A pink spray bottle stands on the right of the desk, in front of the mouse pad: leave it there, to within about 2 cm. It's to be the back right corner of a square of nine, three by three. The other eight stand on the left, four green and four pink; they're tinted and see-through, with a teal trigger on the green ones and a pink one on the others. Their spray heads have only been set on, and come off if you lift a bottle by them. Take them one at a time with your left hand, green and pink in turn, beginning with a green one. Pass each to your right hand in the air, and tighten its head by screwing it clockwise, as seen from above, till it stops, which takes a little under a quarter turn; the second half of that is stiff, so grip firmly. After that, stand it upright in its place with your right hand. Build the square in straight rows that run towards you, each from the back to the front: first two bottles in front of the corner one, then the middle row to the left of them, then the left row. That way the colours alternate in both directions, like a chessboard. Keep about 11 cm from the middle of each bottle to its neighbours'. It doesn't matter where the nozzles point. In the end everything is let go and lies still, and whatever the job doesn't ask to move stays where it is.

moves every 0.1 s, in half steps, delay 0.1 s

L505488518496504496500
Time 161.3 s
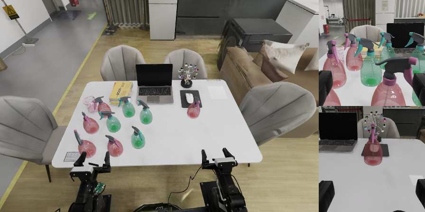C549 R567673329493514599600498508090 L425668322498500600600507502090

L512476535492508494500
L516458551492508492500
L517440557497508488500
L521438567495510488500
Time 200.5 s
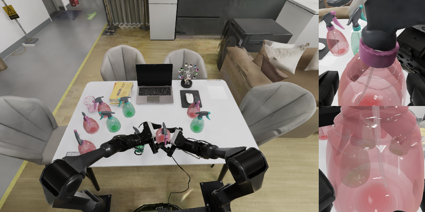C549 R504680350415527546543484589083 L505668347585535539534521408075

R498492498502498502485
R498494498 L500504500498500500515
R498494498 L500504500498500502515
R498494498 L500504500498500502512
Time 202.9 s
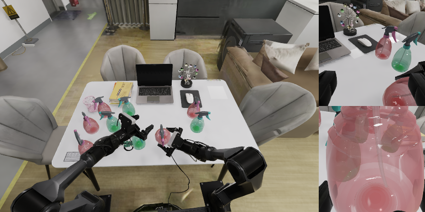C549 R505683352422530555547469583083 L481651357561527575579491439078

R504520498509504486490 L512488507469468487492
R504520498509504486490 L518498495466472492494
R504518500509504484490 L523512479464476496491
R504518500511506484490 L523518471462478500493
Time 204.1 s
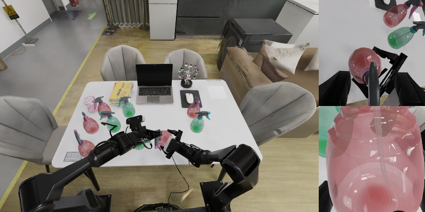C549 R507690354436538567544447572083 L492653338542571557589457488049

R498502494504498494490 L498520490491502514500
R496502494504498494490 L498518492493502514500
R498504494504496494490 L498518492493502514500
R498504494504496496490 L498518492493504516500
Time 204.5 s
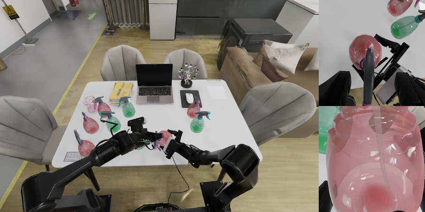C549 R508691354437538568543445571083 L493654335541576551590457491049

R496504492502496496490 L498518492493502514500
R496502492504496496490 L498518492493502514500
R498500494504498496490 L496518494493502514500
R496500494 L494516500497502514500
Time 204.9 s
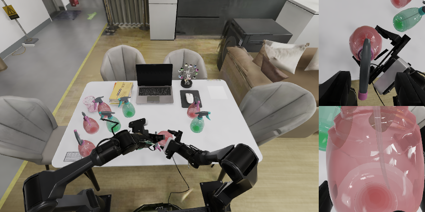C549 R508691354439539569543443570083 L493655332540579546591458494049

R496498492 L494514504499502512500
R494498492 L494514508503502512500
R496498494 L494512510503502512500
R496496496 L491512512503502512500
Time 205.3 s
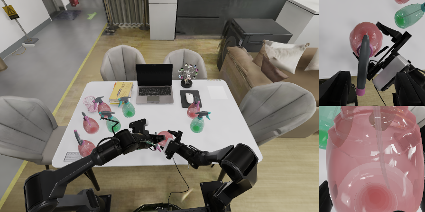C549 R508692354439539569542443570083 L494655331539580545591458495049

R496496496 L491512512505502512500
R496496498 L492510510506502510500
R498496500 L494506508504502508500
R498496500 L496506504
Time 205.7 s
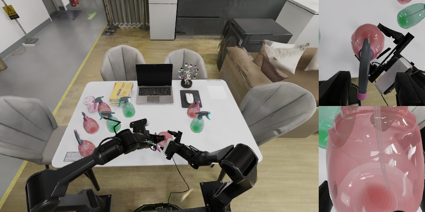C549 R508692354438539568541442571083 L493656332537581545592462494049

L498504502
hold
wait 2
L494510504506502498490
L490520506512502497490
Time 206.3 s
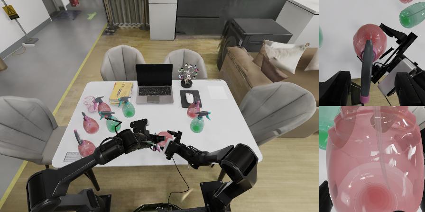C549 R508692354438539568541442570083 L493657332536582545593464493044

L497528512512504497494
L505524516510504496500
L511518517506502496500
L509516514
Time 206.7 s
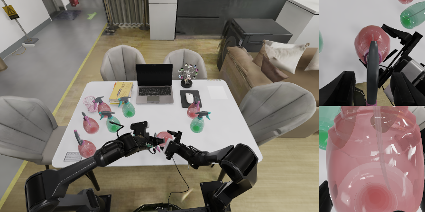C549 R507692354438539568541442570083 L493661334537579549592464488039

L507520512
L505520512
L505518512502500498500
L505516512
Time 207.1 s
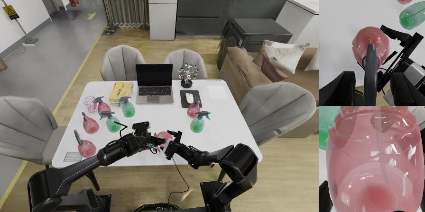C549 R507692354438539568541442570083 L494664335537579549593464487039

L506514510
L504514510
L502510508500500498462
L500508506500500498462
